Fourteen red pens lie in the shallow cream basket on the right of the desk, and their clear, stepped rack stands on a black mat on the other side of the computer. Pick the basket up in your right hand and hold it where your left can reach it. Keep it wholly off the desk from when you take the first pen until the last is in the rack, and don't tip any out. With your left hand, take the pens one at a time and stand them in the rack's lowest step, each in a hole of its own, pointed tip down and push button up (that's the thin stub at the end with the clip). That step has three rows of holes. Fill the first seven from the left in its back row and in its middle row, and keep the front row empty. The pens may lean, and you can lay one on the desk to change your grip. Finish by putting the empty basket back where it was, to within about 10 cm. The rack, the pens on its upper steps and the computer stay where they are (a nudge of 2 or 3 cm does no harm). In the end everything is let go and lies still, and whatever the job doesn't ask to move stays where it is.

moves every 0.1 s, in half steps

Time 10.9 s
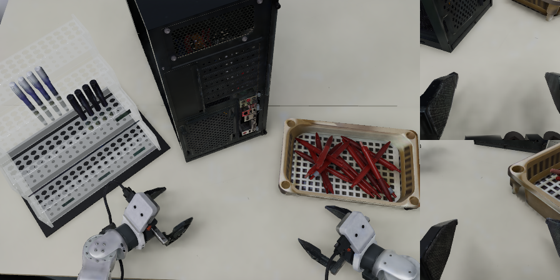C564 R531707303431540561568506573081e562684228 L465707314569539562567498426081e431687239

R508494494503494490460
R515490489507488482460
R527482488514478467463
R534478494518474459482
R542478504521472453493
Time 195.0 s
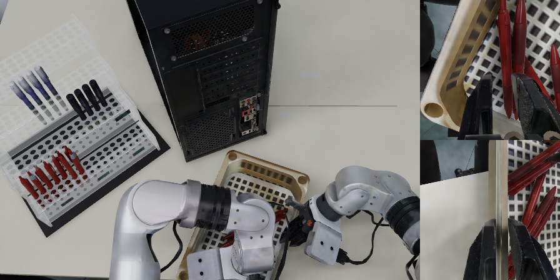C564 R516702292442576470419451533009e565656273 L494699279487599501487498599017e467639291

L501466512
L500484502494496500500
L498498496
hold
hold
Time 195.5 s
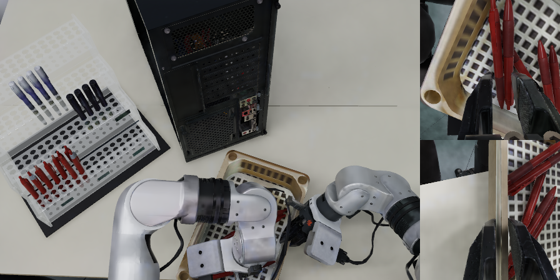C564 R516702292442576470419451533009e565656273 L495696280487599500486499599017e467637290

hold
hold
hold
hold
hold
L488512509500492498500
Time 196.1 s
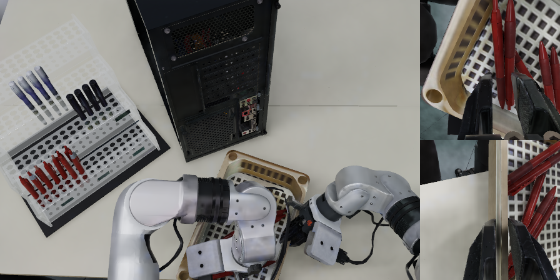C564 R516702292442576470419452533009e565656273 L494696280487599498484500599017e466637290

L479524519500484494500
L479524525502486494500
L489518521504492496500
L495514514506498498500
L498518508
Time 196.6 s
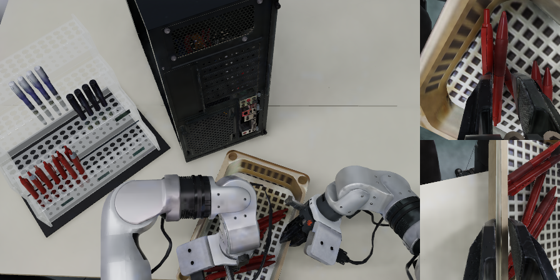C564 R516702292442576470419452533009e565656273 L491701283490599495475502597017e461642291

L500516506
L502512504
L501506512
L499502518e502494500
L497500522e502492500
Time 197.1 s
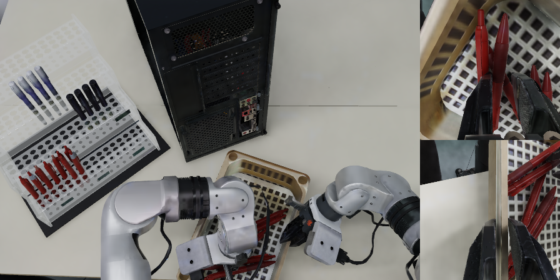C564 R516702292443576470419452533009e565656273 L490703284490599495475502597017e460644291

L496500526
L497490520
L503478514
L508476496
L511480479
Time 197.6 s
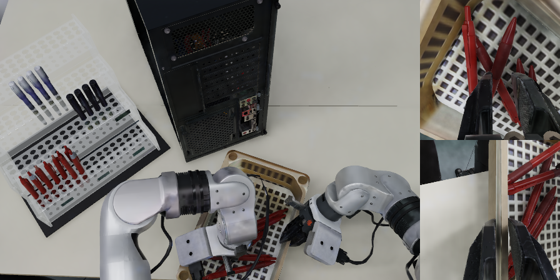C564 R516702292442576470419452533009e565656273 L490700286490599497475501597017e461641291

L508486471e510460491
L507490476e510464491
L503494484
L503498486
L505494486
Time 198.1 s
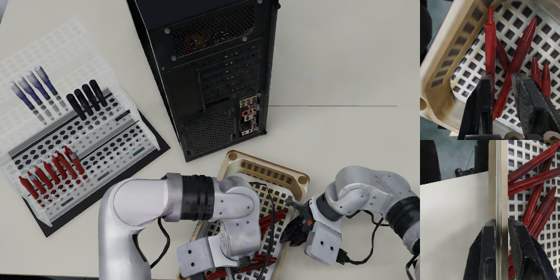C564 R516702292442576470419452533009e565656273 L491698282490599496475501597017e462635290

L505492486
L505494486
L505494486
L504496492
L502498496
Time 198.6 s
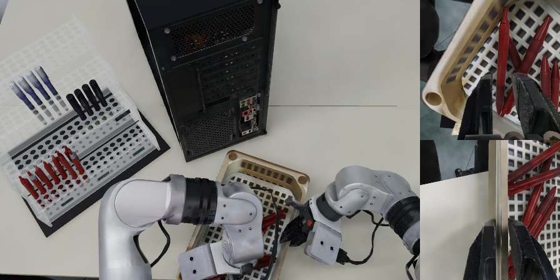C564 R516702292442576470419452533009e565656273 L492697279490599496475502597017e463633289

hold
hold
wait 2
L506510504502502498500
L510522507504504498500
L509534510504504498500
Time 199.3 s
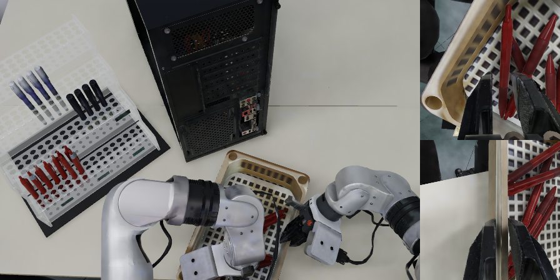C564 R516702292442576470419452533009e565656273 L493699279490599496477502597017e463635290

L509536512506502498500
L505532510
L502528508
L500522506
L500518504
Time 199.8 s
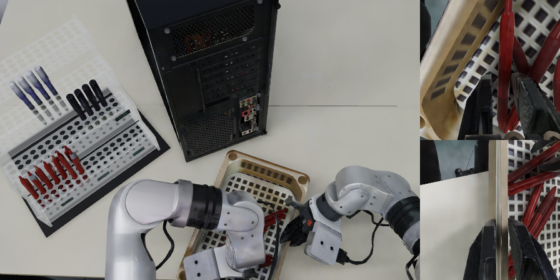C564 R516702292442576470419452533009e565656273 L493705279491600498477500597017e464640291

L500512504
L500508504
L500504502500502498483
L500504502500502500483
L500502502500502500491
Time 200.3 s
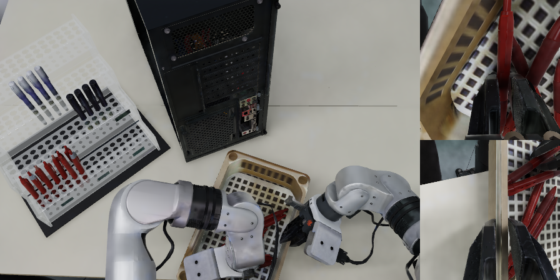C564 R516702292443576470419452533009e565656273 L493706280491600498477500597009e464641291

L500502502500500500491
L500502500500500500491
L500494500
L500486500
L500468502
L500454498
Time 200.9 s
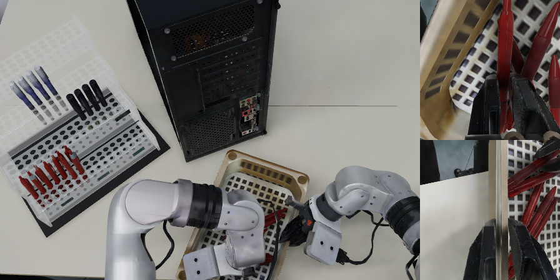C564 R516702292442576470419451533009e565656273 L493704281491600500478498598009e464638291

L502442496
L502438492
L502458492
L502480494
L502494494
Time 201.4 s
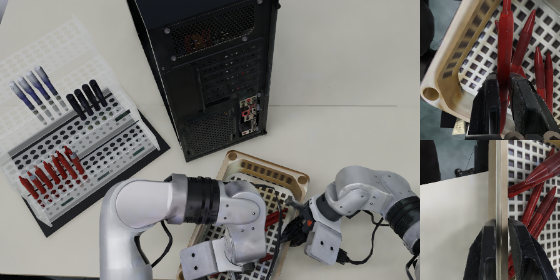C564 R516702292442576470419451533009e565656273 L493695281491600499478499598009e464631289

L504496498
L504496498
L504496498
L502496498
hold
hold
